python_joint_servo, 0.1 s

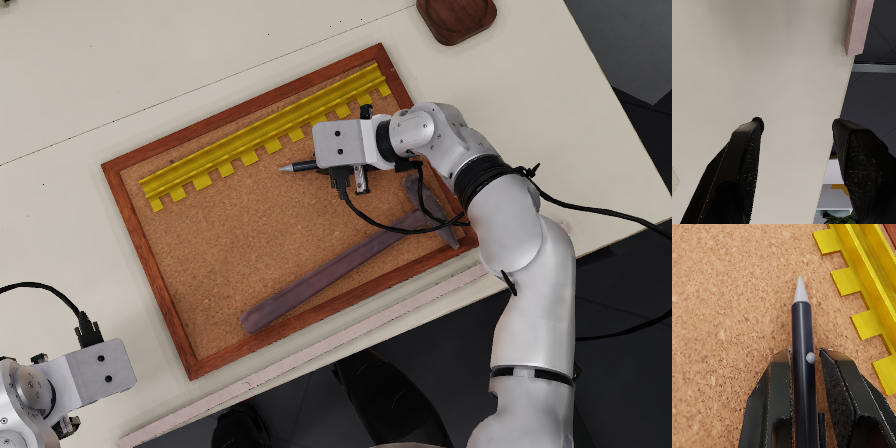R joints -77 -46 106 52 71 -19 49, 379 -120 28, 28 66 -70, 96 -25 15, 17. L joints -82 92 -74 -31 -9 48 -84, 217 240 116, -2 9 -100, -100 -3 2, 40. Camera 136 -35 850, 19 -8 -98, -39 -92 0
right.servo_j([-1.338, -0.797, 1.849, 0.908, 1.231, -0.333, 0.857])
right.gripper.move(0.017)
left.servo_j([-1.426, 1.604, -1.295, -0.544, -0.151, 0.832, -1.458])
left.gripper.move(0.040)

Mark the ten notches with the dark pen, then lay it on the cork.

right.servo_j([-1.372, -0.846, 1.855, 0.832, 1.227, -0.311, 0.844])
right.gripper.move(0.036)
